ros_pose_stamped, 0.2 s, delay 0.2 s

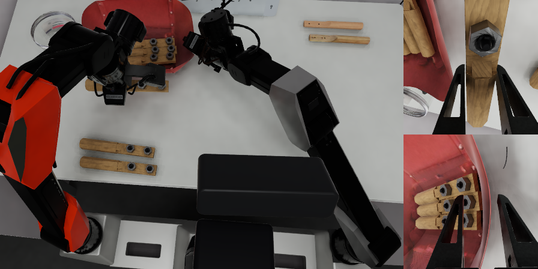R 500 90 63, 65 55 -52, 3 -71 -71, 30. L 322 238 138, 25 1 -97, -97 -2 -25, 27. Camera -41 48 800, 35 0 -94, 4 -100 1
right_pose: {position: {x: 0.5001, y: 0.0905, z: 0.0631}, orientation: {x: -0.864, y: 0.121, z: -0.326, w: 0.364}}
right_gripper: {position: 0.0297}
left_pose: {position: {x: 0.3218, y: 0.2378, z: 0.1380}, orientation: {x: -0.708, y: 0.695, z: -0.087, w: 0.091}}
left_gripper: {position: 0.0269}

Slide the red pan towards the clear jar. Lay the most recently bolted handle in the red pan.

right_pose: {position: {x: 0.5013, y: 0.0866, z: 0.0656}, orientation: {x: -0.864, y: 0.125, z: -0.330, w: 0.359}}
right_gripper: {position: 0.0300}
left_pose: {position: {x: 0.3463, y: 0.2338, z: 0.1523}, orientation: {x: -0.710, y: 0.690, z: -0.092, w: 0.105}}
left_gripper: {position: 0.0164}
